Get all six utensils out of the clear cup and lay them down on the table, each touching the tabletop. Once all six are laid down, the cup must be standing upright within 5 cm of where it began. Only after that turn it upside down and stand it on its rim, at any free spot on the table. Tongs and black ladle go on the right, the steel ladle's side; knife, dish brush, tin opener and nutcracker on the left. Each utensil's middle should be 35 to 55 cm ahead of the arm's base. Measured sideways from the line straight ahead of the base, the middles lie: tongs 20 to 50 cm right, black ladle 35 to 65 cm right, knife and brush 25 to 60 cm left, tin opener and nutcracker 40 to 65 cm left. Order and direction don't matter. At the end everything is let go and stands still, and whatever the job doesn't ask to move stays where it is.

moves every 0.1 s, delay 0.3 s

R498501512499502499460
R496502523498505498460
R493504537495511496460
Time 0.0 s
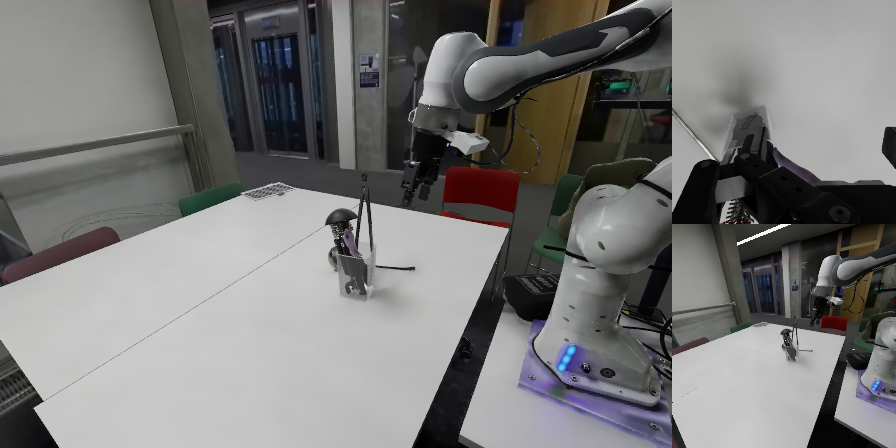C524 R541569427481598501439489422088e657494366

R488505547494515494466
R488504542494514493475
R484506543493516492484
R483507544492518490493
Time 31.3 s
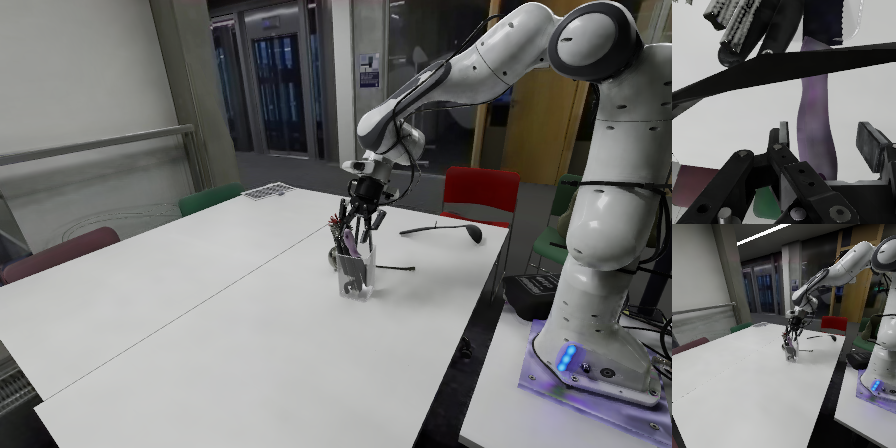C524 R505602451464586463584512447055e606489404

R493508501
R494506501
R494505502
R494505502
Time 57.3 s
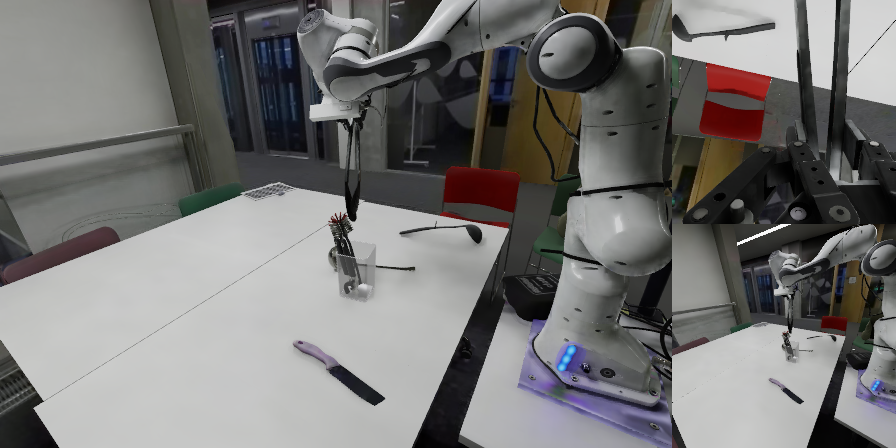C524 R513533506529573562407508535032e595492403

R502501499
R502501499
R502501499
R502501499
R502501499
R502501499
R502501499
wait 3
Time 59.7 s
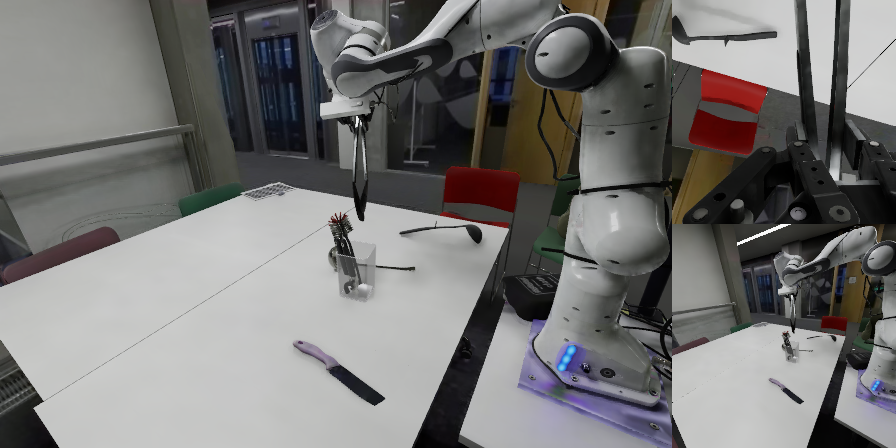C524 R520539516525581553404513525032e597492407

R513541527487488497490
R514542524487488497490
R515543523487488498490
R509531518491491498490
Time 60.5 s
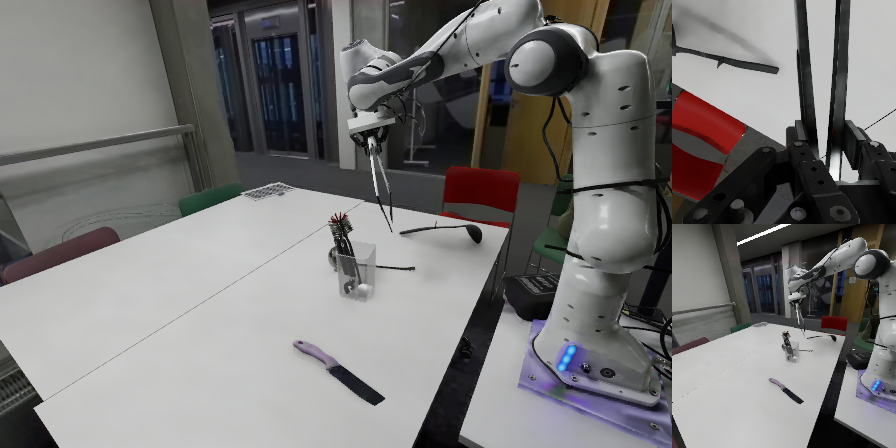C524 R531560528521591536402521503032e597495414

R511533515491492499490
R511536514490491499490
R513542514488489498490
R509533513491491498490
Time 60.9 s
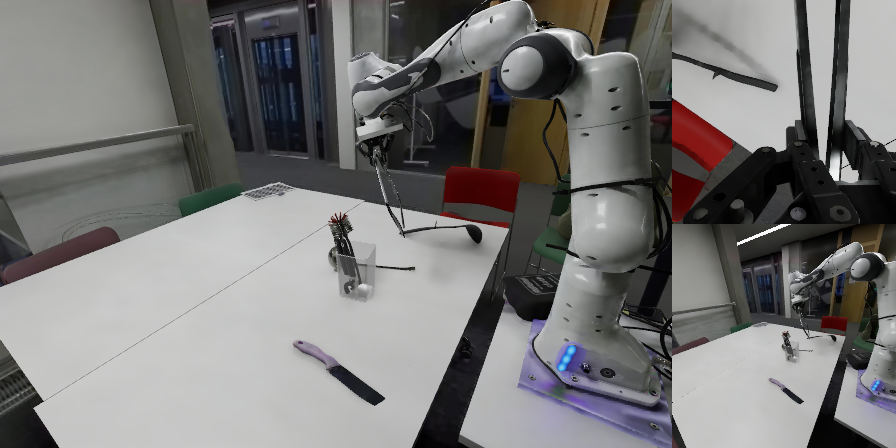C524 R536570530519595526403522491032e596496418

R509535513491491498490
R509537512490491499490
R511542511488490499490
R508533511491492499490
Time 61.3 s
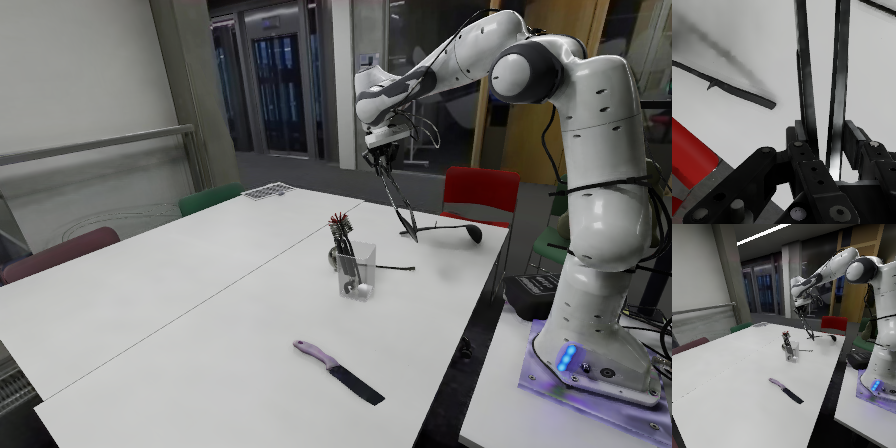C524 R541581532519597517404523481032e595499422

R509534511490491499490
R509536511489490498490
R511541511487490498490
R508532511490492498490
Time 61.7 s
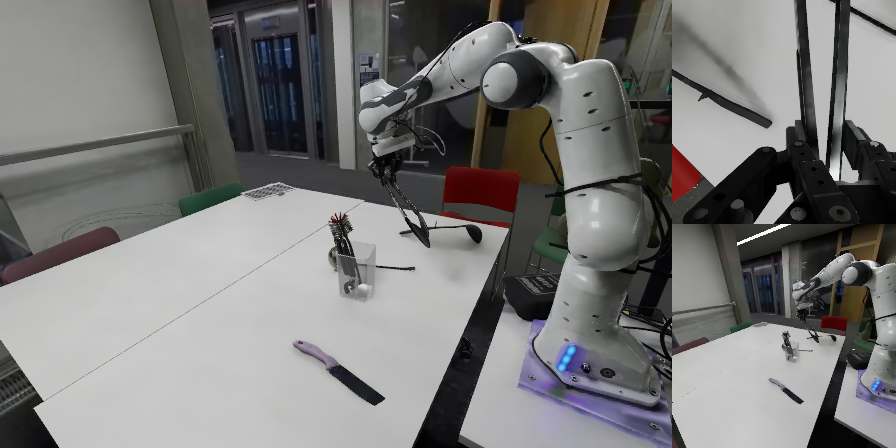C524 R545591532519598509407521471032e594502427

R509534510489492498490
R510536508488491498490
R512540507486490497490
R509532507489493498490
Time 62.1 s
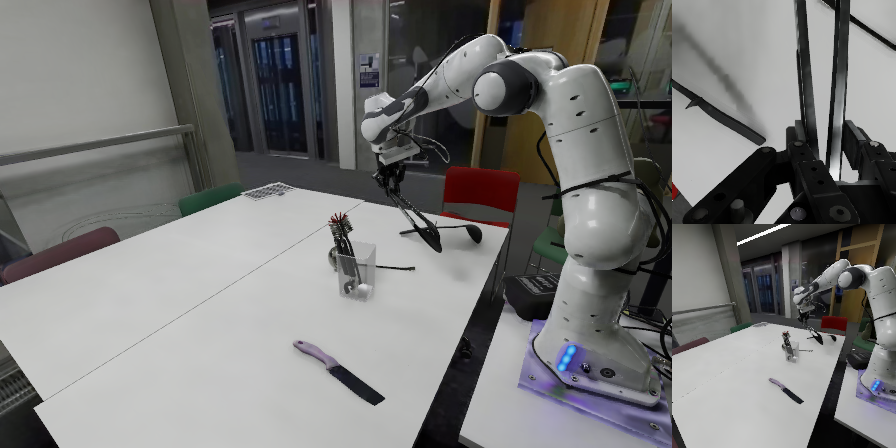C524 R549601534520598502409519463032e593505431

R509534508488492498490
R510537507487491497490
R512541507485490497490
R509533507489493498490
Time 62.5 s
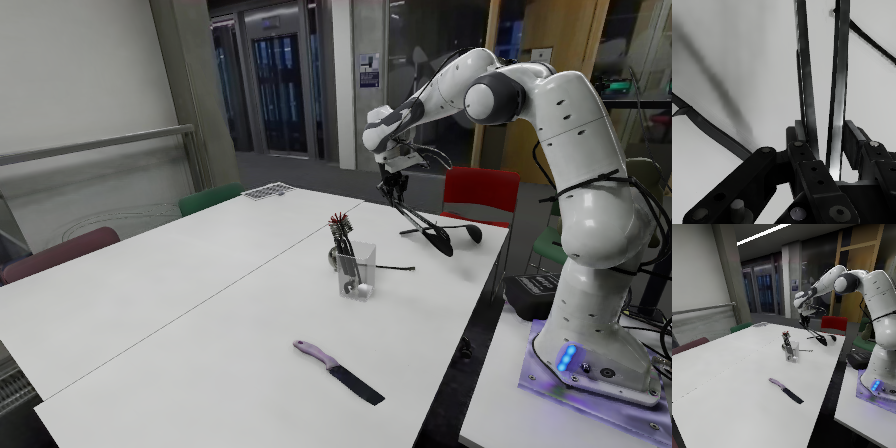C524 R553611534521597493413516454032e592511437

R509535508488493498490
R510537506487492498490
R511542505486490498490
R508534506489493498490
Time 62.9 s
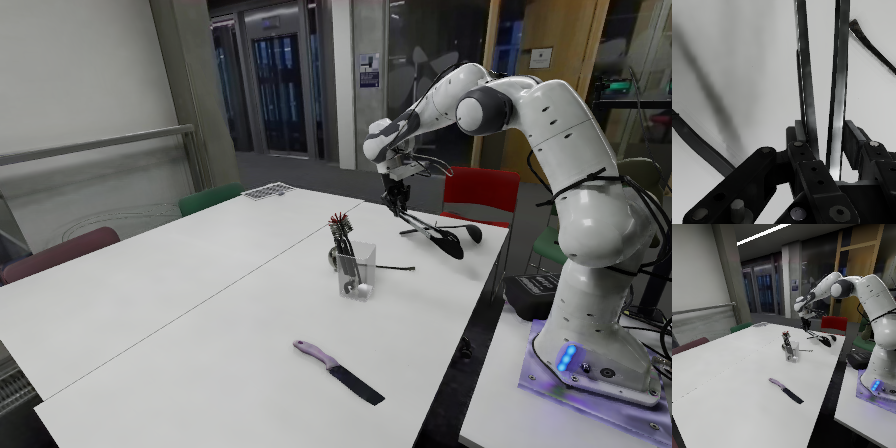C524 R557622535524596485417512445032e590517443

R509537506489493498490
R509539505489493498490
R511543505488492498490
R508534505491494498490
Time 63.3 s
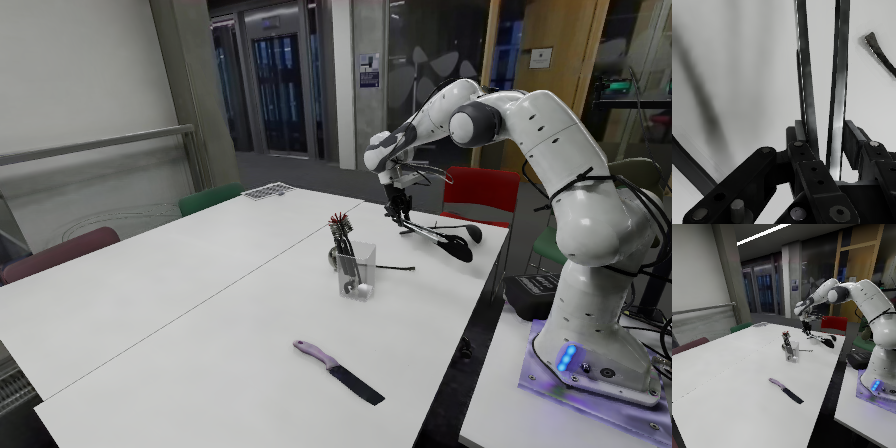C524 R562633535528593476422507437032e589527449

R508534505493496498490
R507532505494496499490
R507530504494497499490
R507528503495497499490
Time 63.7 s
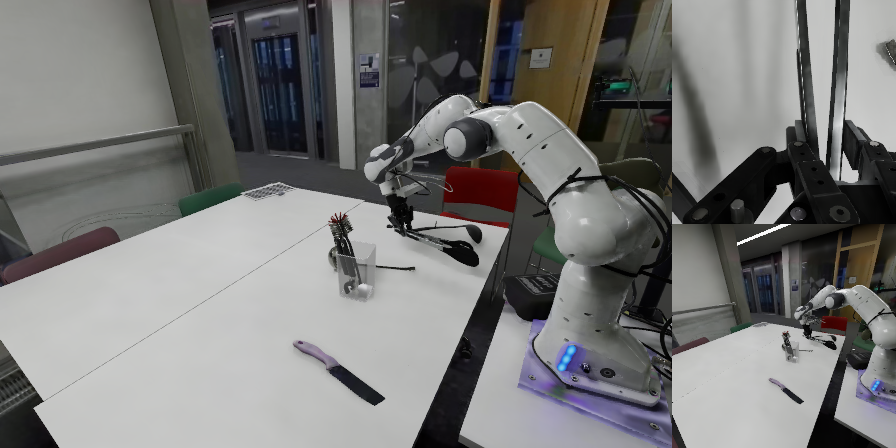C524 R564643535530591471426503433032e589534453

R505520503496498499490
R503517503497498499490
R501515503497499499490
R501515503
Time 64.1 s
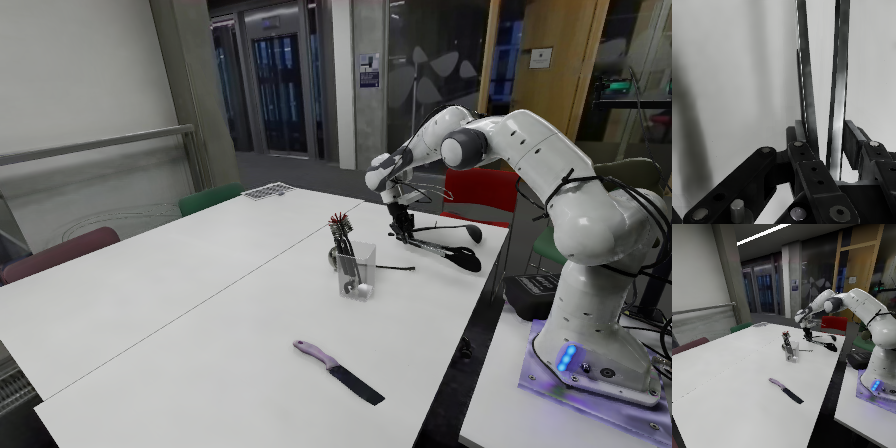C524 R566651535531590468427501431032e589539456

R502515503
R503515502
R502515502
R502515503
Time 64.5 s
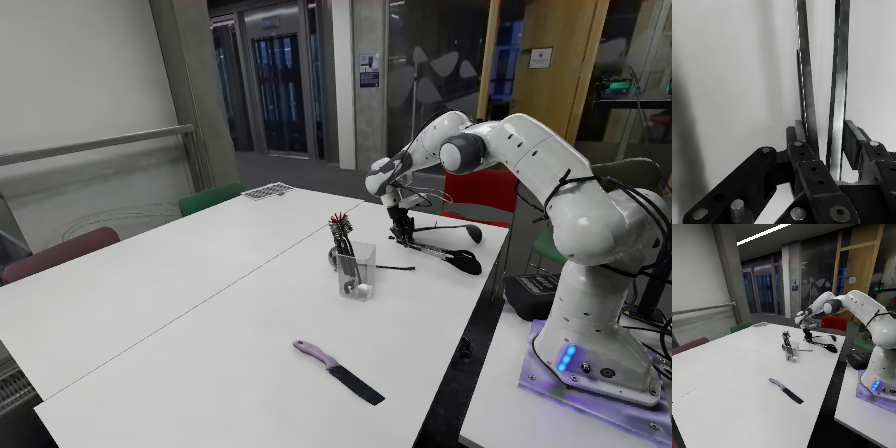C524 R567654535531589468428500431032e589542457

R501513503
R501511503
R500509503
R500508503
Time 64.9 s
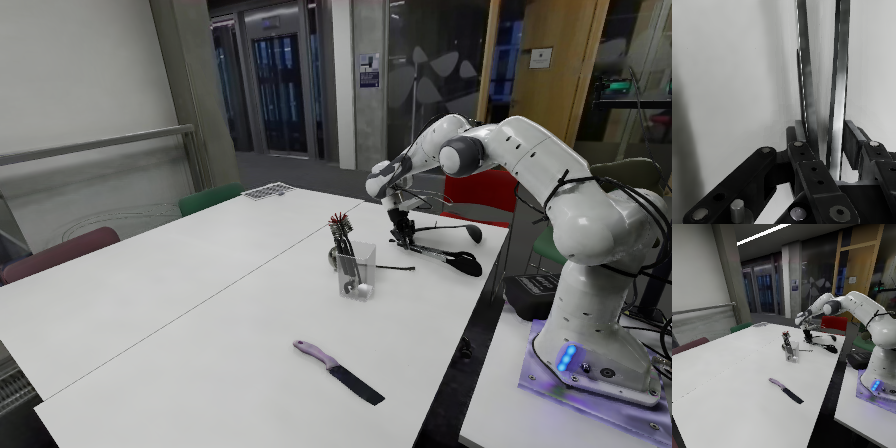C524 R567656535531589467427500431032e589544457

R500507504
R500507504
R500506503
R500505502
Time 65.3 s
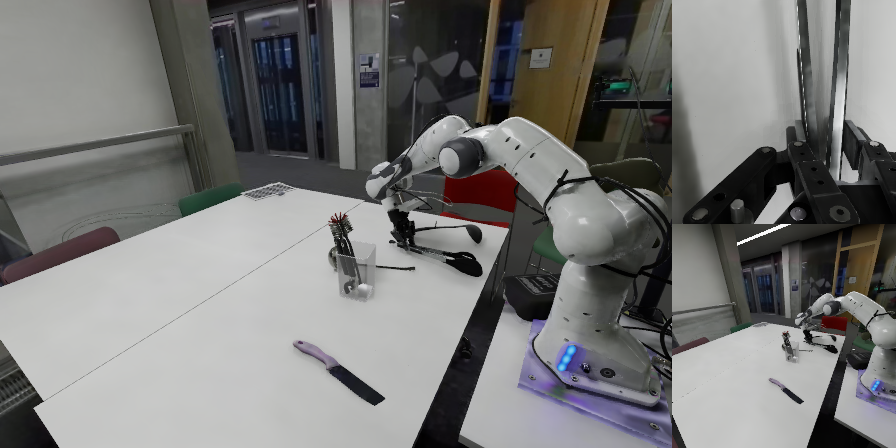C524 R567657535532589467428500431032e588545458

R500502501
hold
hold
hold
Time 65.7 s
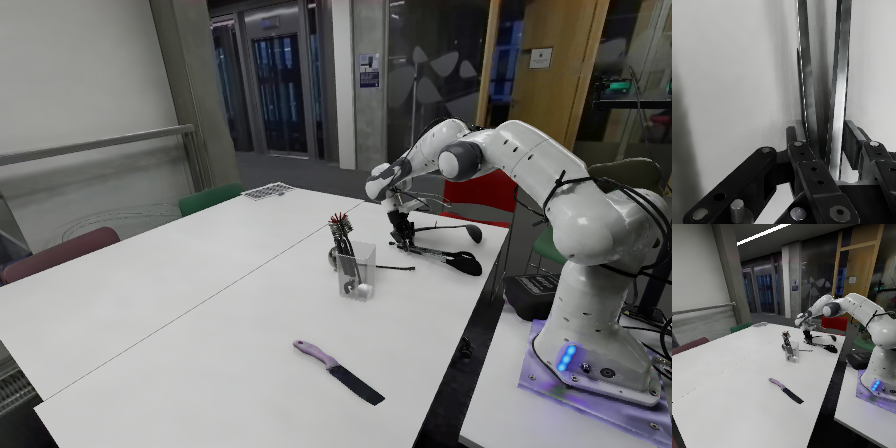C524 R567658536532589467428500431032e589547458

R501501498
R501501498
R501501498500500500520
R501501498500500500520
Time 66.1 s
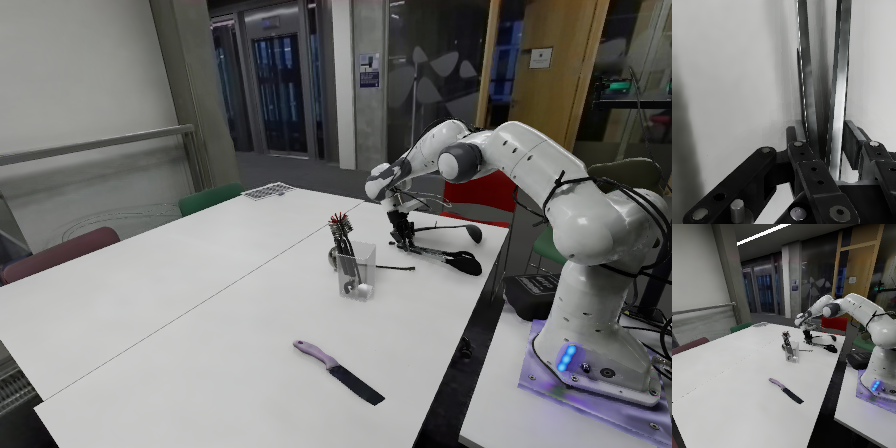C524 R567658536532589466428500431032e589548458

R501501498500500500520
R500500499500500500514
R500498499501500500505
R500497500
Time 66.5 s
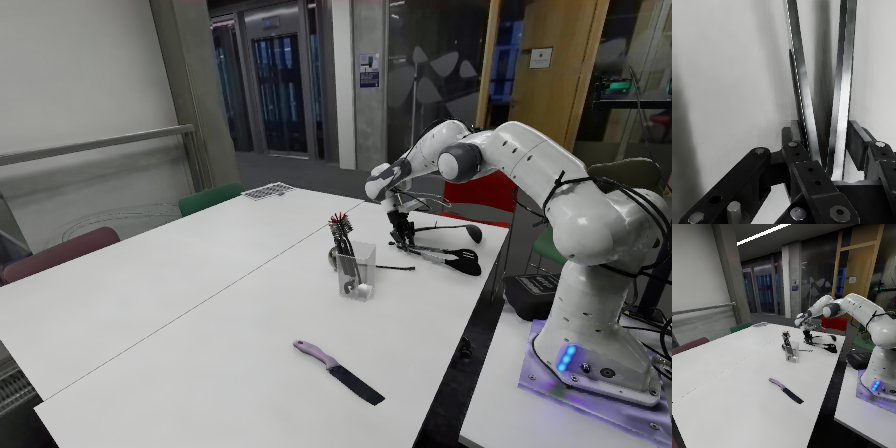C524 R567659536532589466428499431046e589548458

R500497500
R500497500
R500497500
R500497500
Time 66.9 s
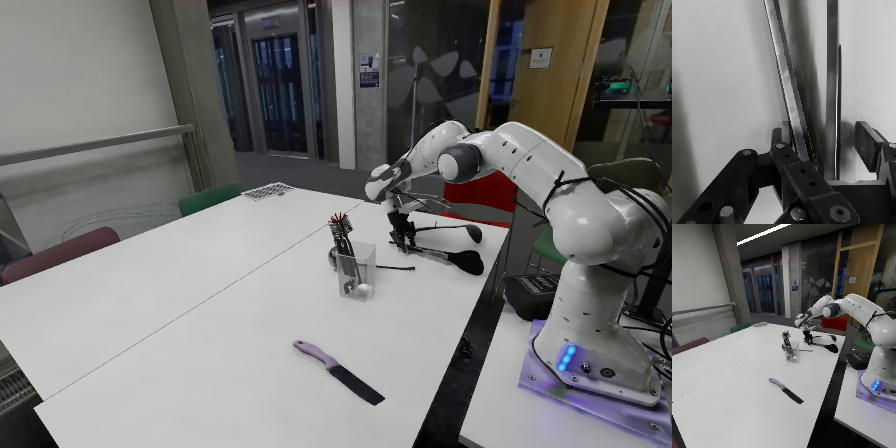C524 R567659535532588466428499431052e589548458

R500497500
R500498499
R499490499
R499482499
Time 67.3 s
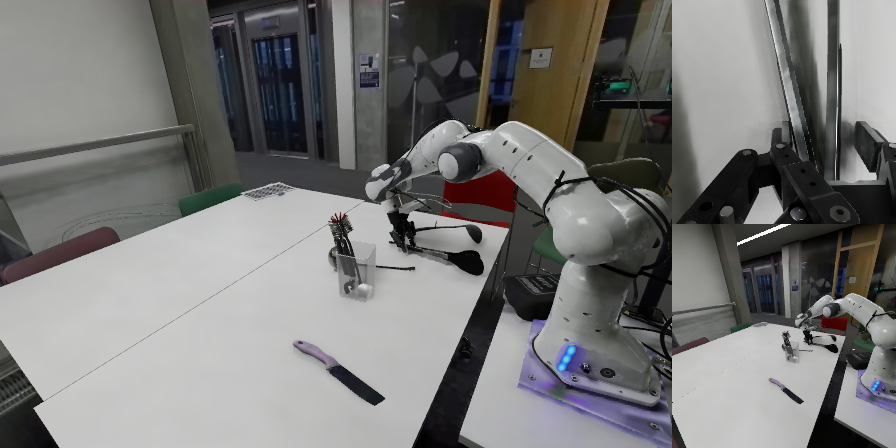C524 R567659536532589467428500431052e589547458

R494464495502501500500
R490450490504502501500
R483439484507504501500
R479434478510505502500
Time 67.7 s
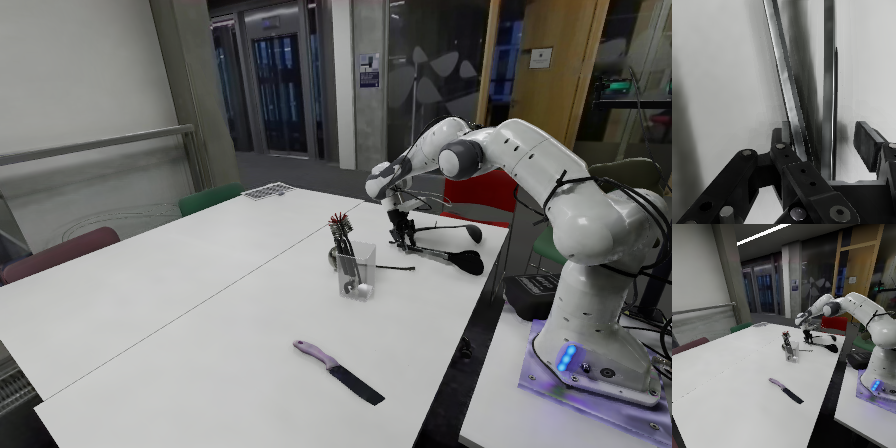C524 R566653536531590468428500431052e589541456

R476434473513506503500
R475436469515507504500
R475439466516508504500
R475442465516508504500
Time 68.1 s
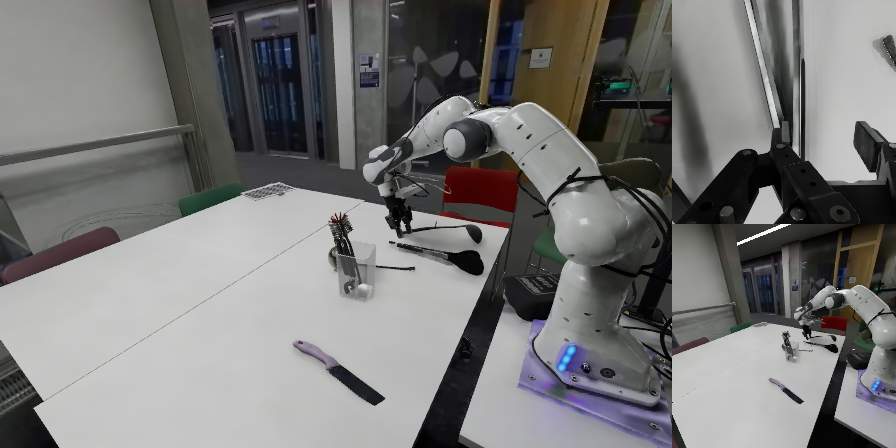C524 R559637533527593475426504433052e589528449

R475445464516508504500
R474447466517508504500
R471449466518508504500
R469451467518509504500
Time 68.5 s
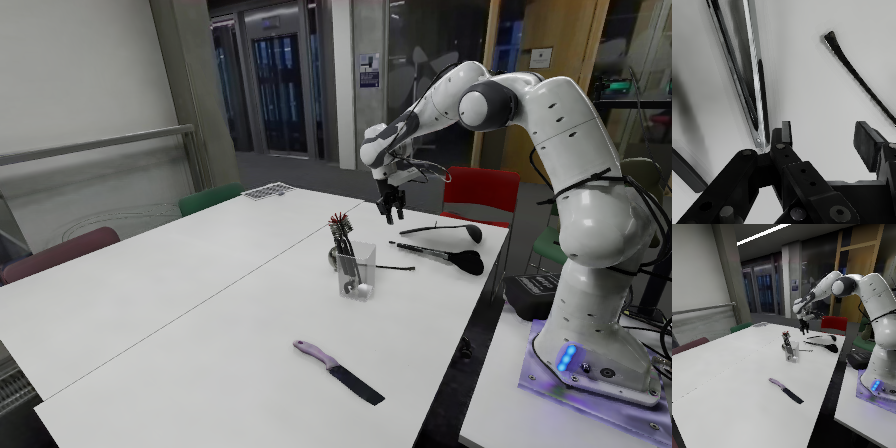C524 R546617522519598490420510440052e592508433

R466454467518509504500
R464456467518508504500
R465464471516507504500
R467470474515507504500
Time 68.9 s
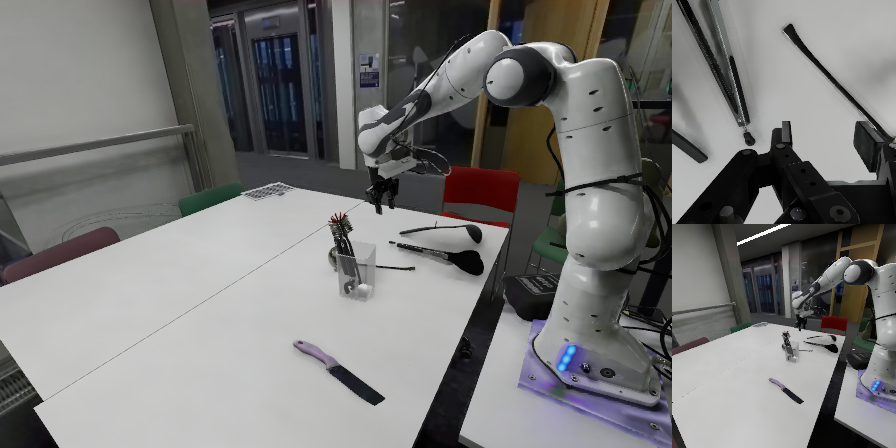C524 R534602511514599506415515449052e596497419

R470476479513507503500
R469482481513507503500
R467486482513506503500
R466488483513506503500
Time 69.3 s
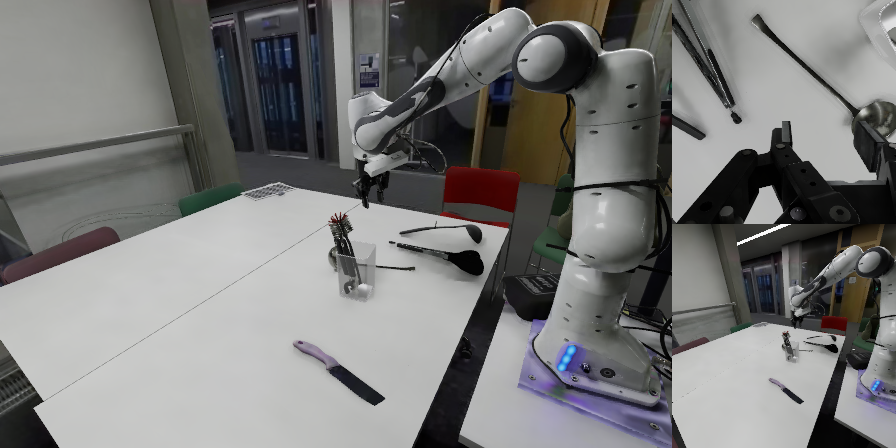C524 R523593500511598519412518456052e599493410

R464495483513506503500
R464500484513506504500
R466504486512506504500
R476503494509505502500
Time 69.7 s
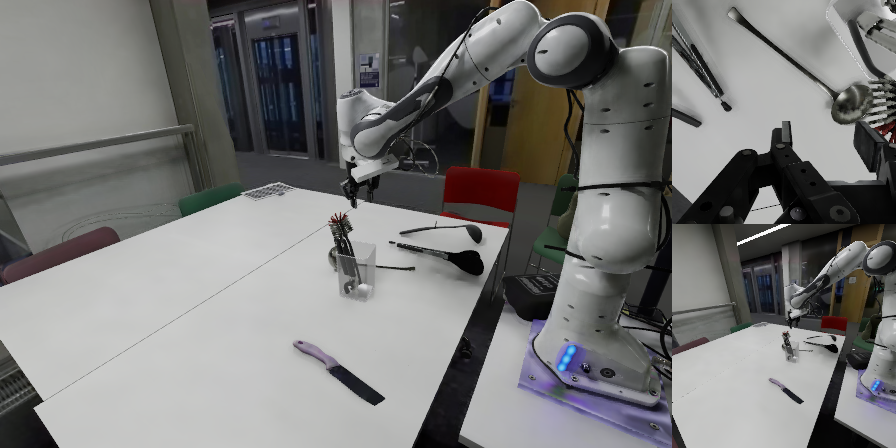C524 R513591492508595530409520463052e599491406

R479506499508504502500
R481508504507504502500
R481510505507504502500
R482511505506504501500
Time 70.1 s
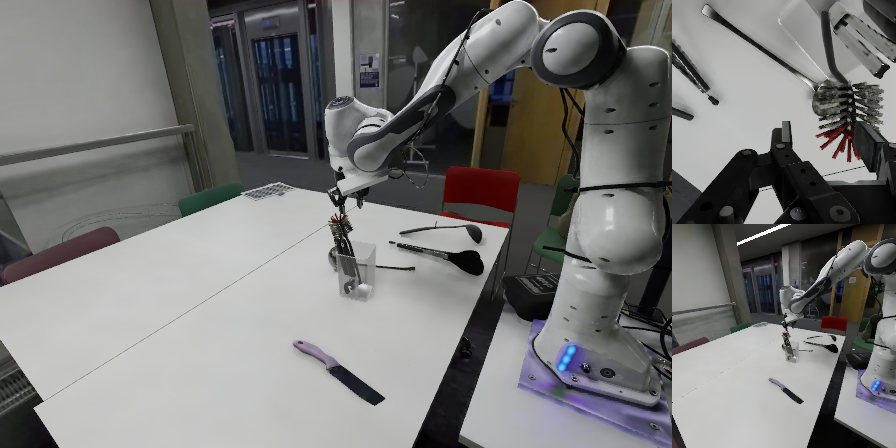C524 R506593486507592537408520467052e598491404

R482510506505503501500
R483508507505503500500
R484506509505503500500
R485506509505503500500
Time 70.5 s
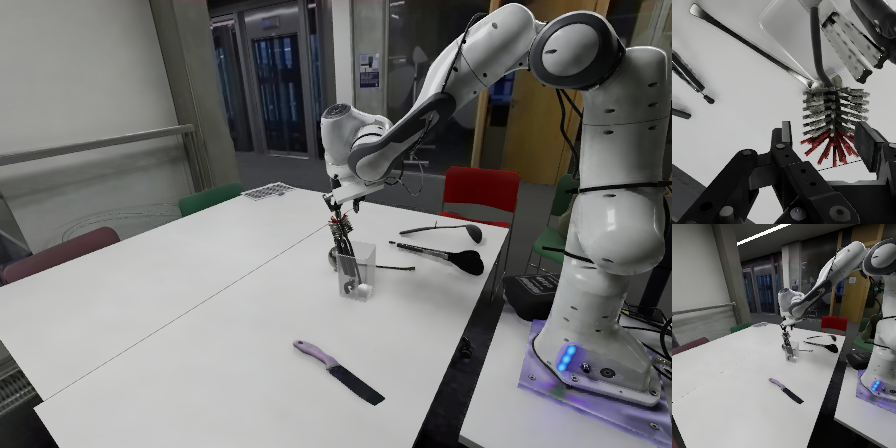C524 R503596484506591541407520470052e597492404

R484505509505502501500
R484505510504502501500
R487503511504502500500
R489502512503502500500
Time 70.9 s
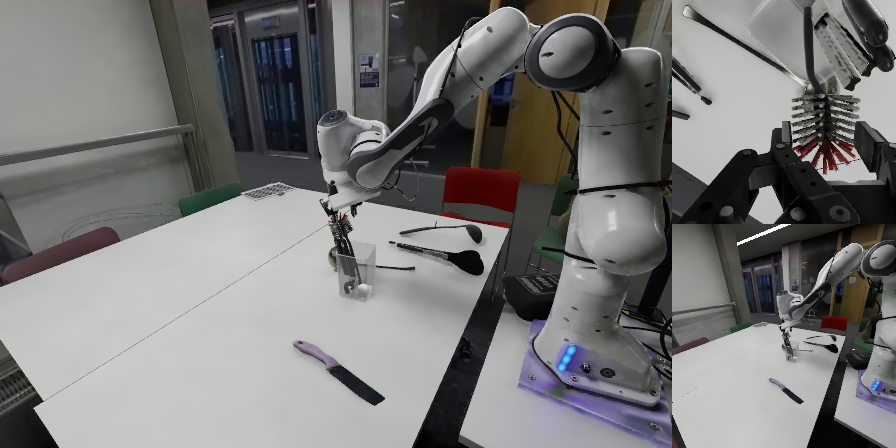C524 R501598482506590543406520472052e595493404

R490500513503501500500
R490499513
R491499513
R491499513
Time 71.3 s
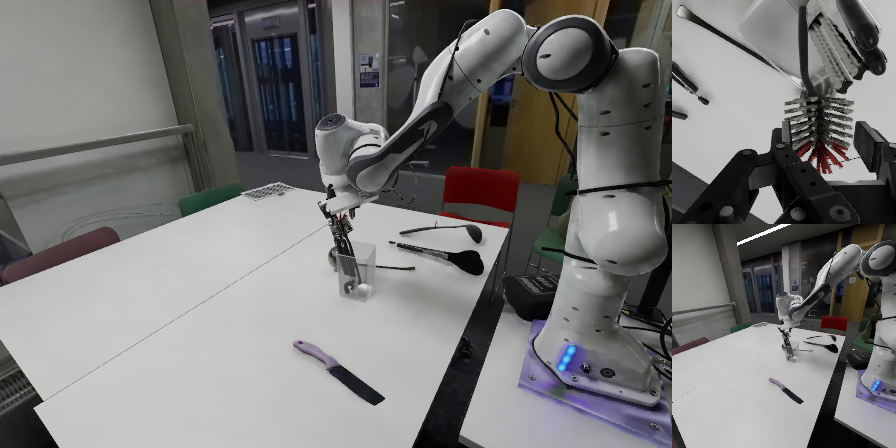C524 R500599482506590544406520472052e594493404

R491499512
R492500511
R495500508
R498500505
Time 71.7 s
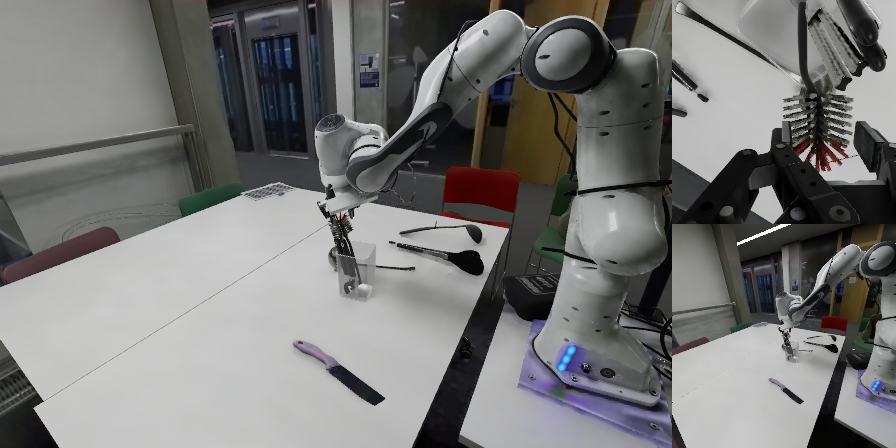C524 R499599484506589546406520473052e593494405

hold
R502498499
R503498498
R504498498
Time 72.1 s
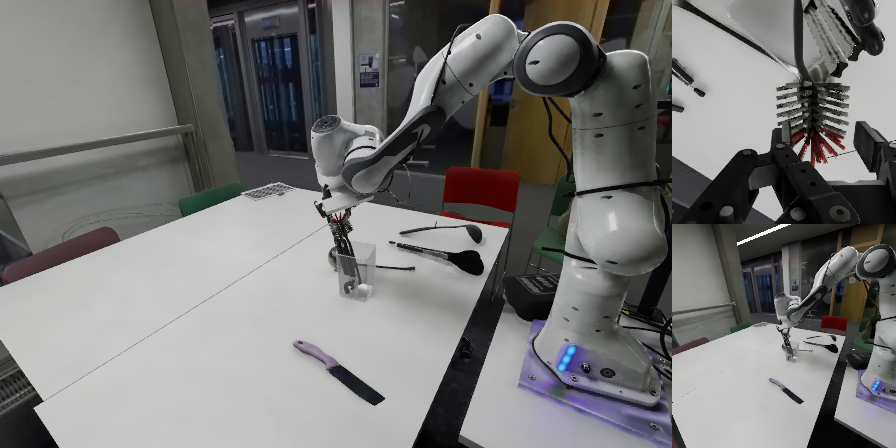C524 R497599486506589546406520473052e591495406

R504499498
R504499498
R503498498
R503498498
R502498498
R502498498
